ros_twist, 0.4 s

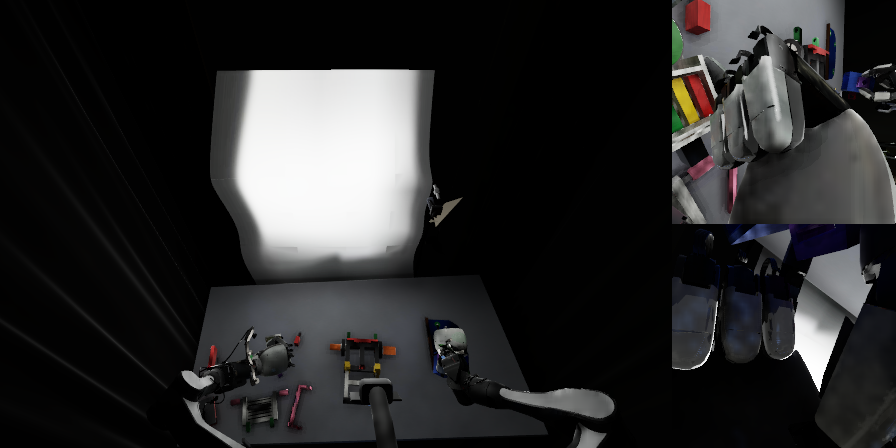R 355 -292 142, 13 19 -97, -96 28 -7, 34, tips 30 105 75, 33 44 81, 25 75 10, 40 75 -2, 55 74 -17. L 434 270 77, 23 3 -97, 13 -99 0, 55, tips 33 -115 72, 34 -33 75, 16 -73 11, 31 -72 -4, 44 -72 -18. Camera -56 55 1193, 70 -2 -71, -4 -100 -2

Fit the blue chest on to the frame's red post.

right_twist: {linear: {x: 0.019, y: 0.071, z: 0.021}, angular: {x: 0.35, y: 0.00, z: -0.07}}
right_gripper: {position: 0.000}
right_thumb: {thumb_x: 0.000, thumb_y: 0.000, thumb_z: 0.000}
right_index: {index_x: 0.000, index_y: 0.000, index_z: 0.000}
right_middle: {middle_x: 0.000, middle_y: 0.000, middle_z: 0.000}
right_ring: {ring_x: 0.000, ring_y: 0.000, ring_z: 0.000}
right_little: {little_x: 0.000, little_y: 0.000, little_z: 0.000}
left_twist: {linear: {x: 0.079, y: 0.076, z: -0.017}, angular: {x: 0.00, y: 0.02, z: 0.12}}
left_gripper: {position: 0.011}
left_thumb: {thumb_x: 0.000, thumb_y: 0.000, thumb_z: 0.000}
left_index: {index_x: 0.000, index_y: 0.000, index_z: 0.000}
left_middle: {middle_x: 0.000, middle_y: 0.000, middle_z: 0.000}
left_ring: {ring_x: 0.000, ring_y: 0.000, ring_z: 0.000}
left_little: {little_x: 0.000, little_y: 0.000, little_z: 0.000}
